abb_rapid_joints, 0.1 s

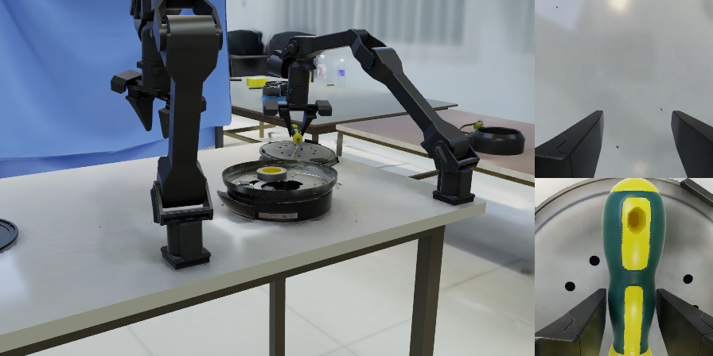R joints 11 140 130 -71 6 37, 506 -231 70, 18 -7 -98, -44 -90 -2, 24. L joints -11 66 64 -72 -1 51, 222 269 177, 28 -4 -96, -85 -48 -22, 40. Camera -805 625 385, 83 -48 -28, -50 -86 0
T_ROB_R: MoveAbsJ [10.9,139.7,130.1,-70.8,5.8,36.7], vmax, fine, tool0;
T_ROB_R: g_MoveTo 24.4;
T_ROB_L: MoveAbsJ [-10.6,65.9,63.9,-71.7,-0.5,50.9], vmax, fine, tool0;
T_ROB_L: g_MoveTo 39.8;

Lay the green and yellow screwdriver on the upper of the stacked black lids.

T_ROB_R: MoveAbsJ [11.0,140.1,129.4,-70.3,5.7,36.3], vmax, fine, tool0;
T_ROB_R: g_MoveTo 7.6;
T_ROB_L: g_MoveTo 39.7;
